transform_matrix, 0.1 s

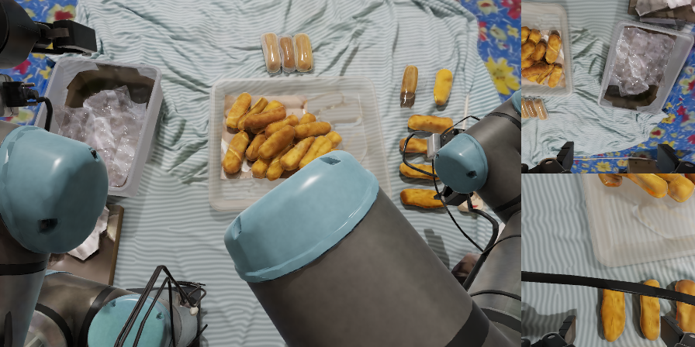R 286 -403 156, 0 1 -100, 99 -15 0, 87. L 373 273 490, 50 2 -86, -3 100 0, 88. Camera 35 12 908, 34 -3 -94, -3 -100 2
right matrix: 0.146 0.989 -0.002 0.286 0.989 -0.146 0.008 -0.403 0.008 -0.004 -1.000 0.156; gripper: 0.087
left matrix: -0.863 -0.031 0.504 0.373 -0.026 1.000 0.018 0.273 -0.504 0.003 -0.864 0.490; gripper: 0.088

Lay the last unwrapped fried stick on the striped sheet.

done
